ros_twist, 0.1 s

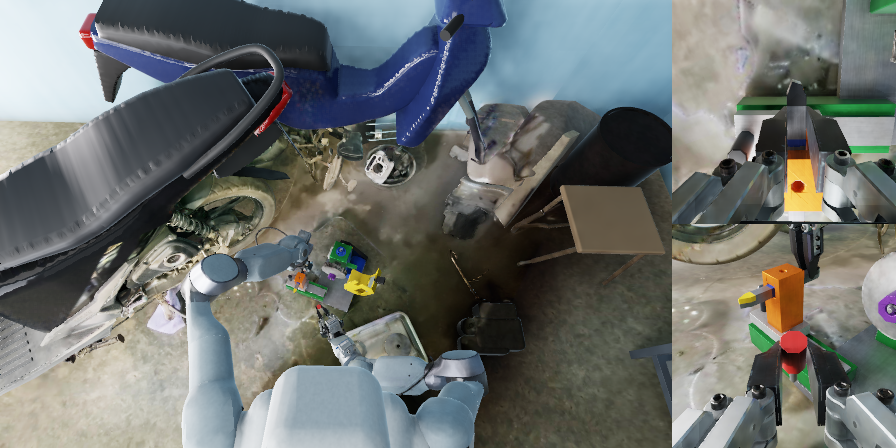R 400 55 141, 81 50 -31, 53 -85 0, 16. L 555 121 124, 13 -5 -99, -34 -94 0, 12. Camera 58 -6 1557, 44 0 -90, 2 -100 1

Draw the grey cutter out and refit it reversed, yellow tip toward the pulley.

right_twist: {linear: {x: 0.000, y: 0.000, z: 0.000}, angular: {x: 0.00, y: 0.00, z: 0.00}}
right_gripper: {position: 0.000}
left_twist: {linear: {x: 0.022, y: -0.012, z: -0.001}, angular: {x: 0.00, y: 0.00, z: 0.00}}
left_gripper: {position: 0.000}
